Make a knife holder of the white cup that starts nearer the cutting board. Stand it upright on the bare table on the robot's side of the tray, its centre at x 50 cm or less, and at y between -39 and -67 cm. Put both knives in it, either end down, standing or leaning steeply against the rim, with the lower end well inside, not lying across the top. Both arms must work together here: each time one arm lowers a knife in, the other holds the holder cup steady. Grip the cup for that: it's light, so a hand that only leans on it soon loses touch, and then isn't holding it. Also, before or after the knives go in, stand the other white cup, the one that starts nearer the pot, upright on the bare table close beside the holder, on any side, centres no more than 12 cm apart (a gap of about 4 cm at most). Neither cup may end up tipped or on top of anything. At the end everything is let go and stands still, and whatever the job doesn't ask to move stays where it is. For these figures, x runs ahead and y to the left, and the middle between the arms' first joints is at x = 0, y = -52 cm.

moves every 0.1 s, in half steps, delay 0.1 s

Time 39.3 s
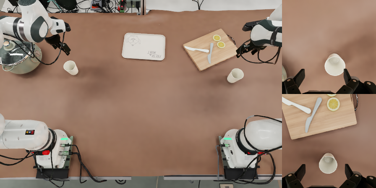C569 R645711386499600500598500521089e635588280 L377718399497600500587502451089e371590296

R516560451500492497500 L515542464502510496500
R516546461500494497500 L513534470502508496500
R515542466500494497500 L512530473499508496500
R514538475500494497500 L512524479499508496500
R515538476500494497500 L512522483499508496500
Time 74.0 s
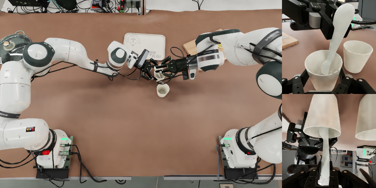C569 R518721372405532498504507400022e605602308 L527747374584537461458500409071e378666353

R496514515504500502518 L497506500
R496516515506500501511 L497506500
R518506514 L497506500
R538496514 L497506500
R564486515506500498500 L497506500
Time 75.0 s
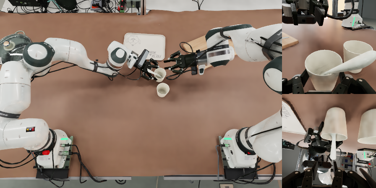C569 R532719378406535500505513401040e611600308 L527747374584537461458500409071e378666353

R593486521524488472500 L497506500
R592496526526486468500 L497506500
R573500521524486472500 L497506500
R571502529524484472500 L497506500
R574506539526482468500 L497506500
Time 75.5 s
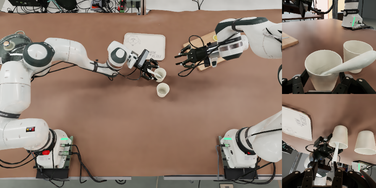C569 R548717384413549500514524404040e617596304 L527747374584537461458500409071e378666353

R566506538524484472500 L497506500
R568506544524482472500 L497506500
R575508547525480469500 L497506500
R564508539522482473500 L497506500
R569512546523480470500 L497506500
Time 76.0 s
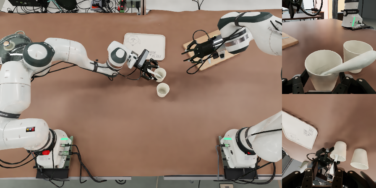C569 R560718391422563499528533410040e619596303 L527747374584537461458500409071e378666353

R575518547523476468500 L497506500
R565518541520480473500 L497506500
R569524549520478470500 L497506500
R577532553521474467500 L497506500
R566534548517478470500 L497506500
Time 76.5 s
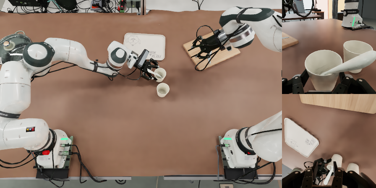C569 R572719397433575499543538418040e620596304 L527747374584537461458500409071e378666353

R569536553517476470500 L497506500
R575540557518472467500 L497506500
R564536549516476471500 L497506500
R569538553516474468500 L497506500
R575542557517470465500 L497506500
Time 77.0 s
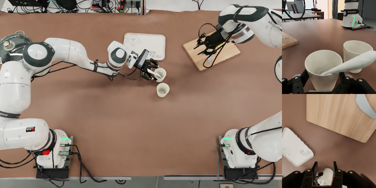C569 R583724405447585500559537428040e618598308 L527747374584537461458500409071e378666353

R567536550513474470500 L497506500
R571538555512472469500 L497506500
R576542558512470466500 L497506500
R568536554510474470500 L497506500
R570540557511472467500 L497506500
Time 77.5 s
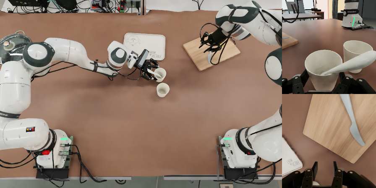C569 R595729412462593499575530441040e615602313 L527747374584537461458500409071e378666353

R576542558509468466500 L497506500
R567538553509472468500 L497506500
R571540555507470470500 L497506500
R571540555507470470500 L497506500
R569536553506472471500 L497506500
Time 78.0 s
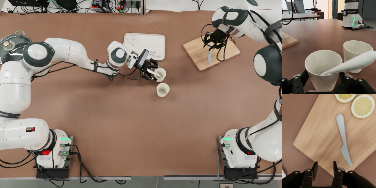C569 R606735419478598499587519454040e611607318 L527747374584537461458500409071e378666353

R563534551504474472500 L497506500
R553530545504476475500 L497506500
R547524540503480478500 L497506500
R541520535503482480500 L497506500
R535516531502484483500 L497506500
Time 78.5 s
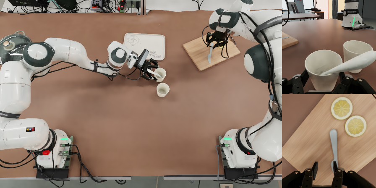C569 R614740424491600499593508465040e608612323 L527747374584537461458500409071e378666353

R529512526503486488500 L497506500
R528510524502488489500 L497506500
R528510524502488489500 L497506500
R531510525500488487500 L497506500
R532512526502486486500 L497506500
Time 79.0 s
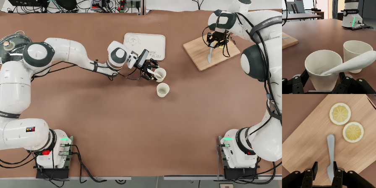C569 R617742426495600499595505469040e607614325 L527747374584537461458500409071e378666353

R527512522502488489500 L497506500
R522510519500490490500 L497506500
R519506518501492492500 L497506500
R518504517501492492500 L497506500
R516502515501494492500 L497506500
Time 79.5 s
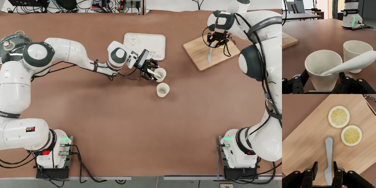C569 R618743427497600499596502471040e606615326 L527747374584537461458500409071e378666353

R516502515501494494500 L497506500
R512504513501494494500 L497506500
R509504508 L497506500
R504504505 L497506500
L497506500
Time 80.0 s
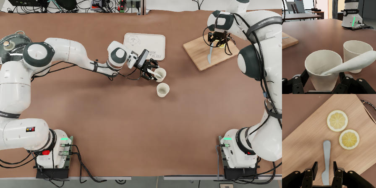C569 R620743429500600499597499474040e606617327 L527747374584537461458500409071e378666353

L497506500
L497506500
L497506500
L497506500
L497506500
L497506500
L497506500
L497506500
L497506500
R504512512 L497506500
R509524526 L497506500
R513540535 L497506500
R514556542 L497506500
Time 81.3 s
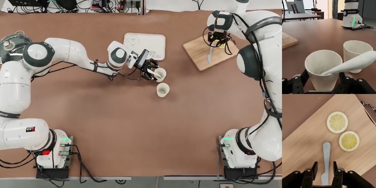C569 R621744431501600500597499475040e606618328 L527747374584537461458500409071e378666353

R508556534 L497506500
R502550526 L497506500
R494538519 L497506500
R489526516502504506500 L497506500
R488520511502504506500 L497506500
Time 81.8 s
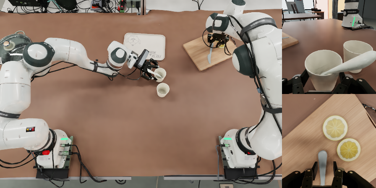C569 R624751434503600499597497476040e606624333 L527747374584537461458500409071e378666353

R490518510502504506500 L497506500
R490520510502502506500 L497506500
R490522510502502506500 L497506500
R492520509502502506500 L497506500
R492516509502504506500 L497506500
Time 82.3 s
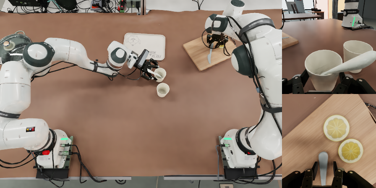C569 R624753434503600499597497475040e606625334 L527747374584537461458500409071e378666353

R493512510501504504500 L497506500
R492510509501502504500 L497506500
R492510509501502504460 L497506500
R492510509501504504460 L497506500
R493508508501502504461 L497506500
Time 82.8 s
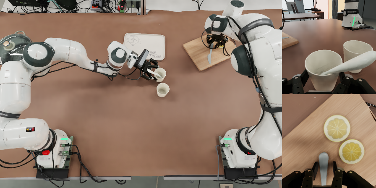C569 R623754435502600500597498475031e606625334 L527747374584537461458500409071e378666353

R498510504500502503477 L497506500
R500510500498500501480 L497506500
R500510497498500501480 L497506500
R500510497498500501480 L497506500
R499510496 L497506500
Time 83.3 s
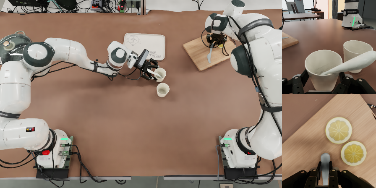C569 R623754436500600500597500474020e606626335 L527747374584537461458500409071e378666353

R499510496 L497506500
R499510496 L497506500
R499510496 L497506500
R499490496 L497506500
R499472496 L497506500
R499436496 L497506500
R499402496 L497506500
R501368494 L497506500
R500346487 L497506500
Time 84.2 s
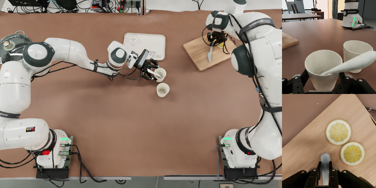C569 R623749437499600500597501474020e607624334 L527747374584537461458500409071e378666353

R500350480 L497506500
R500364477 L497506500
R501394474496504495490 L497506500
R504418475498504494490 L497506500
R505448476497504492490 L497506500
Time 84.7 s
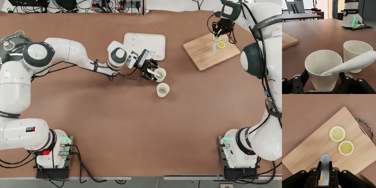C569 R622727438497600501597503476020e609616328 L527747374584537461458500409071e378666353

R506466478497504492490 L497506500
R506476478497504492490 L497506500
R507478480498504494490 L497506500
R507478480498504494490 L497506500
R506478481 L497506500
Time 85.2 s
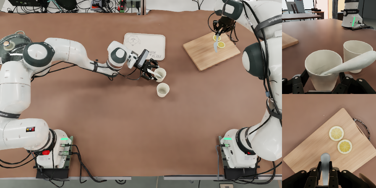C569 R622724438499600500597501475020e609614326 L527747374584537461458500409071e378666353

R502484483 L497506500
R501490484 L497506500
R500498487 L497506500
R500502493 L497506500
R502504499 L497506500
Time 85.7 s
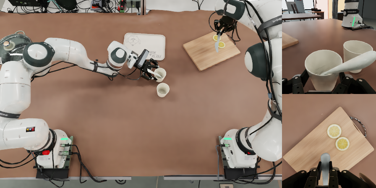C569 R623722435500600500597500474020e609612324 L527747374584537461458500409071e378666353

R501504504 L497506500
R500502507 L497506500
R500502507 L497506500
R500502507 L497506500
R500502507 L497506500
R499502506 L497506500
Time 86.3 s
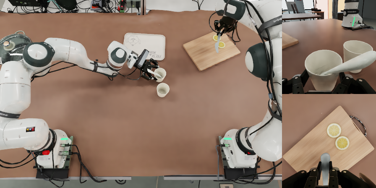C569 R623722435500600500597500474020e610612324 L527747374584537461458500409071e378666353

R500502503 L497506500
L497506500
L497506500
R498504501e500504503 L497506500
R492504499500496503490e500502503 L497506500
R481506494499492506490e500500500 L497506500
R467508489498486511490e500498497 L497506500
R454510482498480517490e501496494 L497506500
R440508477498476521490e501492492 L497506500
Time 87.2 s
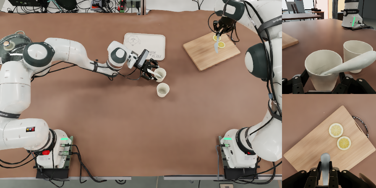C569 R621722434499600499597500478020e609612324 L527747374584537461458500409071e378666353

R426506471499472528490e503486488 L497506500
R413504463499468533490e507482482 L497506500
R402498456500464537490e509478478 L497506500
R395492449503462540490e511474474 L497506500
R388486444504458542490e513470470 L497506500
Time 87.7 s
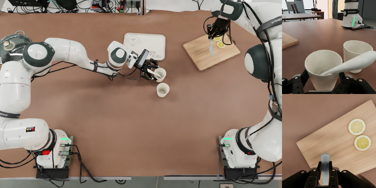C569 R608726430486599498599513497020e608611323 L527747374584537461458500409071e378666353

R382482438506456545490e515468469 L497506500
R377478435507454547490e515468466 L497506500
R373474433511454549490e517468465 L497506500
R371468431515452551490e517468465 L497506500
R371462427518452551490e517466462 L497506500
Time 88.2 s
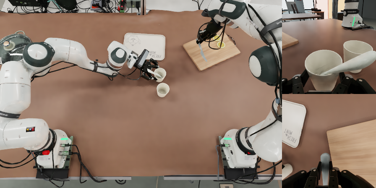C569 R586725421464593495590536526020e609607318 L527747374584537461458500409071e378666353

R372458426521452552490e519466461 L497506500
R374452424524454552490e520466460 L497506500
R375446423528456551490e520466460 L497506500
R378442424531458552490e522468459 L497506500
R383438423534460552490e522468459 L497506500
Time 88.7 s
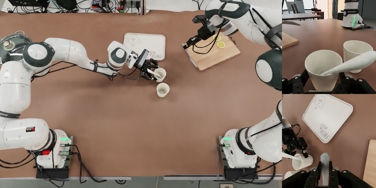C569 R563721409441581492564552557020e610604313 L527747374584537461458500409071e378666353

R388436424535462551490e523468458 L497506500
R395432426540466550490e523470458 L497506500
R402430428541468549490e523470458 L497506500
R409430428542472546490e523472458 L497506500
R416428430542474543490e525472459 L497506500
